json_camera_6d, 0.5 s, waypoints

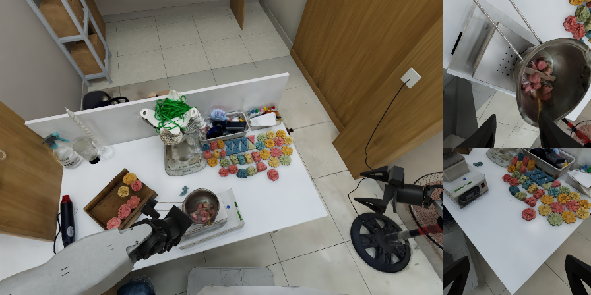R 443 124 692, -73 -6 68, 47 -77 43, 89. L -116 233 674, 23 17 96, 59 -80 0, 40. Base. Head 0 60. Camera 956, 0 -50 -87
{"right": {"position": [0.443, 0.124, 0.692], "rotation": [-0.499, -0.635, -0.590, 0.468, -0.770, 0.433], "gripper": 0.089}, "left": {"position": [-0.116, 0.233, 0.674], "rotation": [-0.771, -0.569, 0.286, 0.594, -0.804, 0.004], "gripper": 0.040}, "base": [0.000, 0.000, 0.000], "head": [0.000, 1.052]}

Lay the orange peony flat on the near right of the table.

{"right": {"position": [0.443, 0.124, 0.692], "rotation": [-0.499, -0.635, -0.590, 0.468, -0.770, 0.433], "gripper": 0.089}, "left": {"position": [-0.118, 0.235, 0.673], "rotation": [-0.772, -0.568, 0.284, 0.596, -0.803, 0.012], "gripper": 0.040}, "base": [0.000, 0.000, -0.001], "head": [0.000, 1.053]}
